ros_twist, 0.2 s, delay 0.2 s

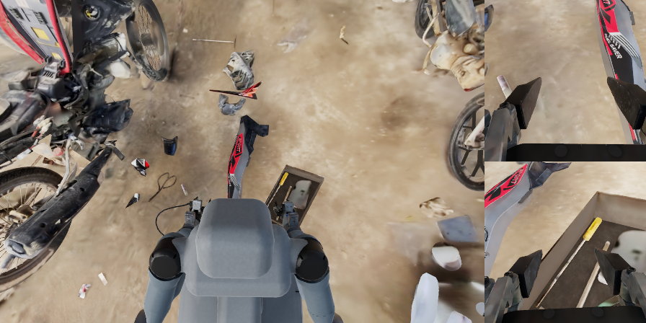R 299 -212 211, 77 12 -63, 10 -99 -6, 62. L 306 208 209, 79 -12 -61, -12 -99 4, 72. Camera -28 -19 1522, 39 1 -92, 1 -100 -1

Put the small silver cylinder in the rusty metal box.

right_twist: {linear: {x: -0.035, y: -0.159, z: -0.047}, angular: {x: 0.22, y: 0.76, z: -0.51}}
right_gripper: {position: 0.055}
left_twist: {linear: {x: 0.083, y: 0.156, z: -0.117}, angular: {x: -0.06, y: 0.42, z: 0.52}}
left_gripper: {position: 0.070}
